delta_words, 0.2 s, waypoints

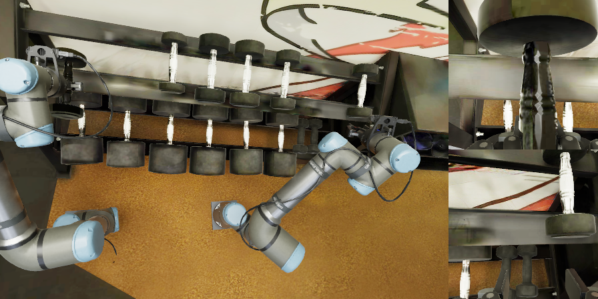R 739 768 357, 25 73 64, 97 -24 -10, 57. L -323 833 426, 1 90 44, 100 -3 4, 27. Camera 1530, 23 93 28, 97 -24 0

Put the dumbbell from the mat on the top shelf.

R open 1 L left 37 up 27 away 67 tipaway 7 cw 1 tipleft 1 close 11
